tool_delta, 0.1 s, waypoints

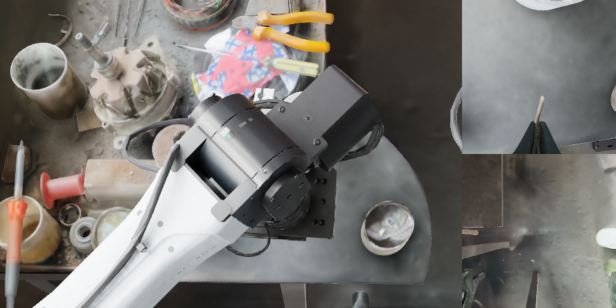R 278 599 265, 1 89 47, 100 1 -5, 98. L -14 648 220, 7 98 17, 99 -5 -12, 2. Camera 905, -10 91 41, 99 11 0

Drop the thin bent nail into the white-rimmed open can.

R500500500500500500501 L530454460495516499498
